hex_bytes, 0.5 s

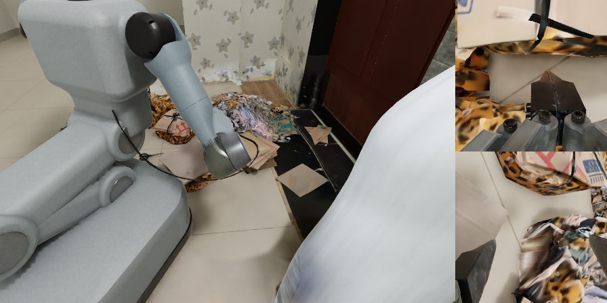R -131 687 1069, -29 63 72, 24 -68 69, 75. L -444 741 1368, 58 81 6, -39 34 -86, 0. Camera 869, 0 61 79, 100 0 0

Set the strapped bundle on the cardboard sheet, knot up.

8D79F9B01A118529A723A800800800800800800FFF
